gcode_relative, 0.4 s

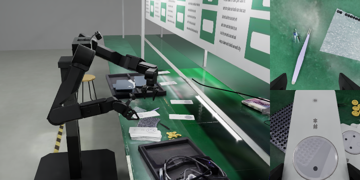R 295 -286 97, 76 19 -62, 24 -97 0, 74. L 433 -15 96, -8 -12 -99, -82 57 -1, 63. Camera 88 -1758 806, 13 93 -34, 99 -14 0

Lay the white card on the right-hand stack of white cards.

T1 G91 G1 X-19.1 Y-29.4 Z-22.2 A0.0 B-0.4 C-17.2 S64.0
T2 G91 G1 X12.4 Y-1.6 Z-15.6 A12.5 B-9.8 C-14.7 S51.3
